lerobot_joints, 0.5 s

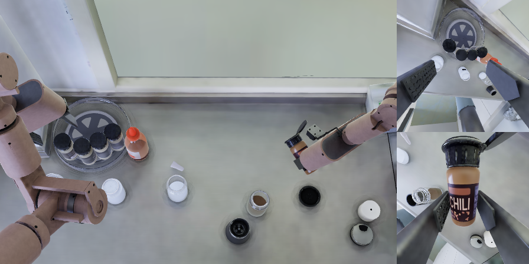R joints -18 55 15 -89 83 79 16, 442 -245 140, 6 28 -96, 58 -79 -19, 40. L joints -139 -111 83 -103 14 142 -22, 471 334 235, 12 -21 -97, 40 -88 24, 82. Camera 65 11 1230, 38 0 -93, 1 -100 0
{"right_j1.pos": -17.9, "right_j2.pos": 54.9, "right_j3.pos": 14.8, "right_j4.pos": -88.6, "right_j5.pos": 82.9, "right_j6.pos": 79.1, "right_j7.pos": 15.7, "right_grip.pos": 49, "left_j1.pos": -139.2, "left_j2.pos": -111.0, "left_j3.pos": 82.7, "left_j4.pos": -102.8, "left_j5.pos": 13.9, "left_j6.pos": 142.2, "left_j7.pos": -22.5, "left_grip.pos": 100}

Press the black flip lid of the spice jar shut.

{"right_j1.pos": -21.6, "right_j2.pos": 57.9, "right_j3.pos": 14.9, "right_j4.pos": -89.4, "right_j5.pos": 87.9, "right_j6.pos": 63.0, "right_j7.pos": -12.2, "right_grip.pos": 0, "left_j1.pos": -138.9, "left_j2.pos": -111.0, "left_j3.pos": 82.8, "left_j4.pos": -103.0, "left_j5.pos": 14.1, "left_j6.pos": 142.4, "left_j7.pos": -22.6, "left_grip.pos": 100}
